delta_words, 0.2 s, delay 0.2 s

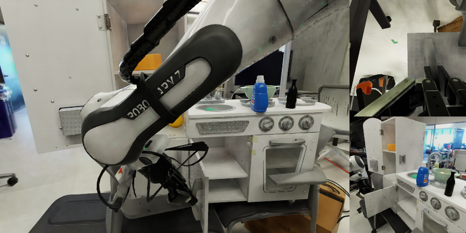R 33 325 384, 64 77 5, -9 1 100, 13. Camera 411, -1 25 97, 100 3 0

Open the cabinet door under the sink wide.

R right 1 tipaway 0 close 8
